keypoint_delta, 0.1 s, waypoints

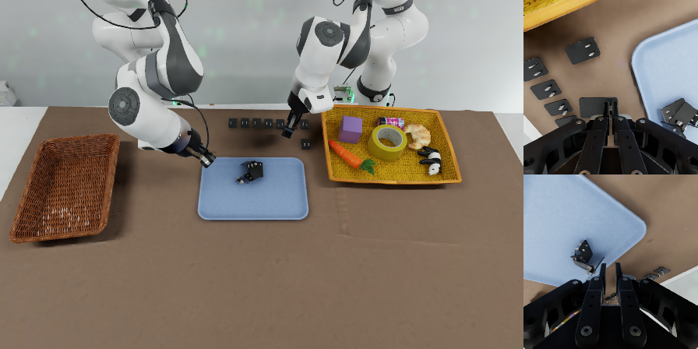R -126 747 596, 35 87 34, -62 -6 78, 14. L 103 778 727, -18 98 4, -34 -3 -94, 5. Camera 868, 2 81 58, 100 -2 0

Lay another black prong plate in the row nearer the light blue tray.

R534526488503493516517473531 L509505513523503489514504481
